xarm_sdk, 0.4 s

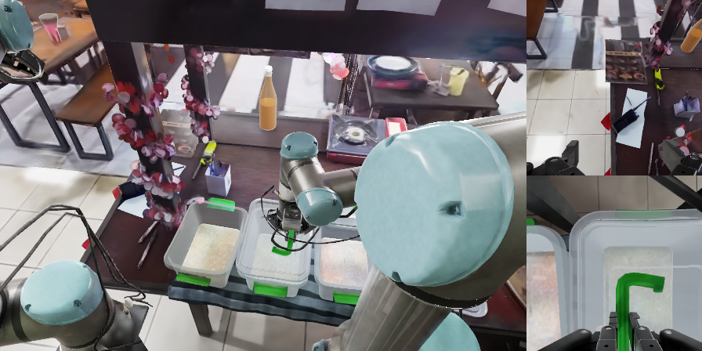R 299 -72 152, 0 0 -100, 4 100 0, 14. L 374 549 524, 47 -1 -88, 0 -100 2, 88. Camera -252 -71 899, 72 10 -69, 13 -99 0
right.set_servo_cartesian([299.4, -71.8, 152.5, 179.9, 0.1, 177.7])
right.set_gripper_position(140)
left.set_servo_cartesian([373.7, 549.1, 523.5, 179.0, -28.3, 0.5])
left.set_gripper_position(850)

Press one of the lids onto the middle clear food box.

right.set_servo_cartesian([298.4, -72.6, 135.0, 180.0, 0.0, 177.5])
right.set_gripper_position(0)
